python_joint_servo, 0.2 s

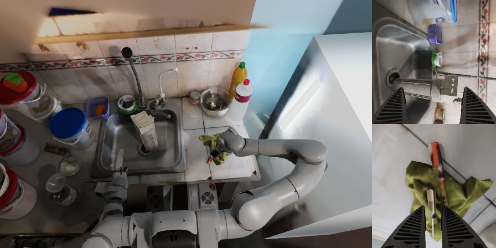R joints 34 -68 -144 -138 -16 -35 59, 455 -272 43, 31 -11 -94, 76 63 17, 34. L joints 153 -17 -14 -164 -97 20 24, 367 267 166, 94 1 -35, 35 -3 94, 118. Camera -94 -47 1230, 52 -1 -85, -6 -100 -2
right.servo_j([0.596, -1.181, -2.520, -2.411, -0.283, -0.611, 1.027])
right.gripper.move(0.034)
left.servo_j([2.671, -0.289, -0.242, -2.862, -1.692, 0.342, 0.427])
left.gripper.move(0.118)

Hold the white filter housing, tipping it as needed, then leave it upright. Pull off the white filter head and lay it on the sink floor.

right.servo_j([0.681, -1.221, -2.511, -2.439, -0.266, -0.572, 1.097])
right.gripper.move(0.035)
